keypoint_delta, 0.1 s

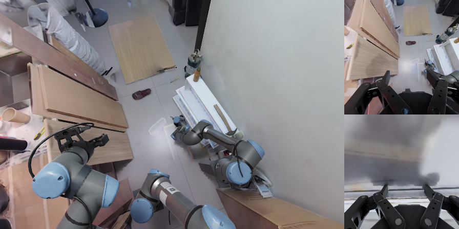R 163 1842 449, 39 90 18, -44 1 90, 88. L -341 662 80, -17 88 44, 95 2 33, 87. Camera 1847, 0 96 28, 100 0 0

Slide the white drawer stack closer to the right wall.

R505500502497501505503499497 L500500500504500501496500499
